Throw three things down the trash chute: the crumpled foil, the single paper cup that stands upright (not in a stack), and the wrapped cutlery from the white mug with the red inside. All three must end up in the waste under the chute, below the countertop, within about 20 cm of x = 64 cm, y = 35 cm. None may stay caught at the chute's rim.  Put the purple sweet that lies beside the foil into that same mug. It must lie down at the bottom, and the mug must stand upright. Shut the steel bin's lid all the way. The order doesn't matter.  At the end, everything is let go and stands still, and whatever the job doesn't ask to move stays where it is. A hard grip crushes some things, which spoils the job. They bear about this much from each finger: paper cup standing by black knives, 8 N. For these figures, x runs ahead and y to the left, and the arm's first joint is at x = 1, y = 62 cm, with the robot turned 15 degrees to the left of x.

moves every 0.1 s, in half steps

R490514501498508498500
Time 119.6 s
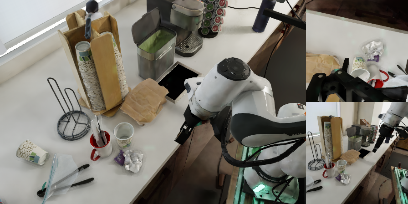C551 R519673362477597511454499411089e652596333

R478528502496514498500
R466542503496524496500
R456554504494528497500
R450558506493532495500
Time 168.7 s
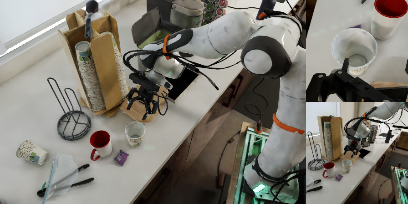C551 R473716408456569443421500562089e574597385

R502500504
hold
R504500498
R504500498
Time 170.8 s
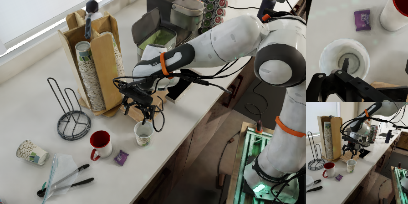C551 R474716401474590466414494551089e576591373

R527500467553492483500
R525498468553490483500
R523498466551490485500
R521496466551490485500
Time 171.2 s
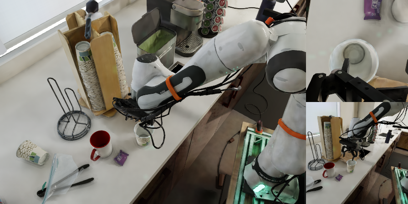C551 R476716396486598490410492544089e578589366

R519496464549490486500
R517496464549488488500
R515498463547488488500
R515498461545488486500
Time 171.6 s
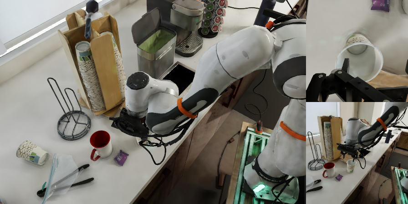C551 R478716392495599516407489536089e578588361

R516500458545488484500
R516498458545486482500
R512498459545486482500
R508500459545486482500
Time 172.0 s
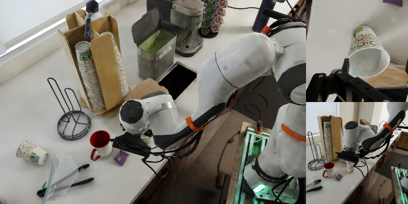C551 R481716387502592539404490528089e577588357

R502506458544486480500
R500512454544486480500
R494516460531490485500
R493520463525490486500
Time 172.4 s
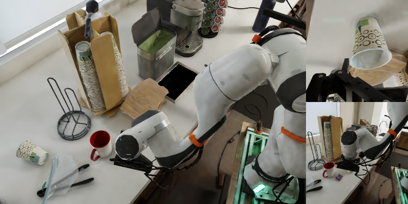C551 R482715383507580559403493521089e573589354

R493520468523490486500
R495518470523490486500
R495518468517492488500
R497520464515492487500
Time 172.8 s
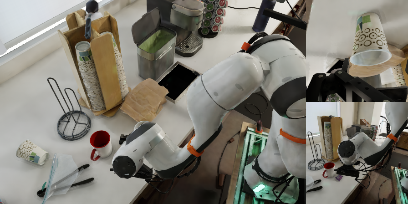C551 R482715381509572569402495518089e568592351

R497520466517490486500
R499520466519490486500
R499520468513492489500
R499520470505494490500
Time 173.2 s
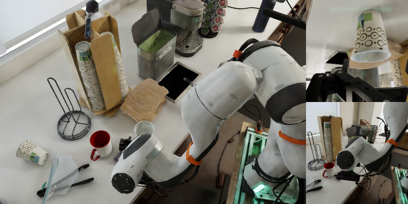C551 R483716379510564576401497515089e564594349

R498518476499494492500
R496516482497496494500
R499514484497496494500
R500516482497496494500
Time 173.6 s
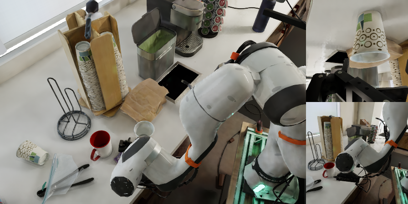C551 R482716378510563577401497515089e563595349

R501516484497496494500
R501512488497496494500
R501506494
hold
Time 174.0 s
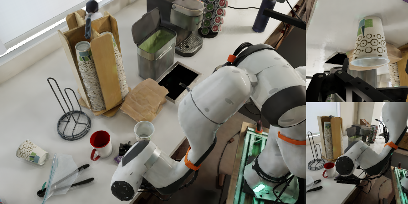C551 R482718376510564577401499513089e562596348

hold
hold
hold
hold
